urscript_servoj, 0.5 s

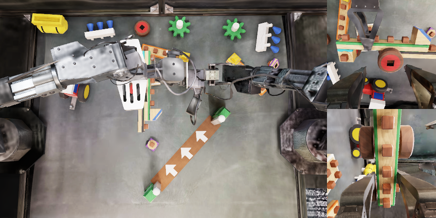R joints -32 23 34 -39 -59 -70, 179 35 135, 0 100 -7, -2 7 100, 31. L joints 18 12 -11 1 84 12, 142 63 203, 3 -7 -100, -100 -8 -2, 64. Camera -6 -8 861, 12 1 -99, 0 -100 -1
servoj([-0.5613, 0.3967, 0.5876, -0.6788, -1.0256, -1.2204]) # right
rq_move(133) # right
servoj([0.3195, 0.2019, -0.1868, 0.0173, 1.4684, 0.2090]) # left
rq_move(3) # left

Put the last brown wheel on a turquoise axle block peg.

servoj([-0.5525, 0.4147, 0.5907, -0.6709, -1.0276, -1.2006]) # right
rq_move(255) # right
servoj([0.4009, 0.2908, -0.3138, 0.0184, 1.5244, 0.6593]) # left
rq_move(0) # left
